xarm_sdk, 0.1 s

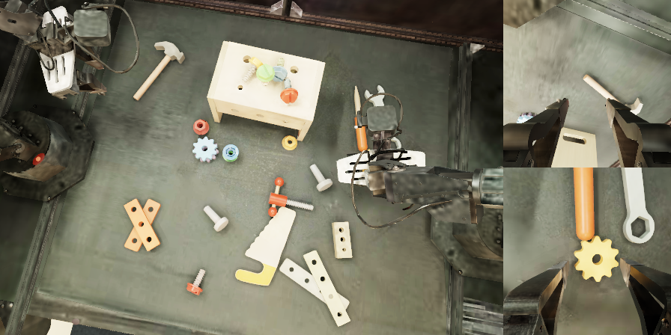R 99 -226 30, 42 -10 -90, 21 -96 20, 54. L 152 341 115, 11 -29 -95, 94 35 0, 42. Camera -104 -7 695, 21 4 -98, 17 -99 0
right.set_servo_cartesian([99.3, -226.1, 30.1, 167.4, -22.4, 17.4])
right.set_gripper_position(847)
left.set_servo_cartesian([152.4, 341.2, 115.4, 179.9, 17.8, 110.1])
left.set_gripper_position(652)

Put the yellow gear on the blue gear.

right.set_servo_cartesian([102.4, -228.1, 17.4, 167.0, -22.6, 17.5])
right.set_gripper_position(850)
left.set_servo_cartesian([152.3, 341.4, 115.4, 179.8, 17.8, 110.1])
left.set_gripper_position(647)
